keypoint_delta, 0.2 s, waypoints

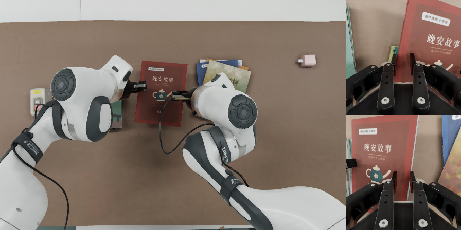R 35 761 158, -33 89 31, 94 34 2, 26. L -117 778 181, 34 92 19, 93 -36 7, 26. Camera 861, 0 99 11, 100 0 0

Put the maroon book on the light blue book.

R432503504489492500488496503 L491487480517490502511499504
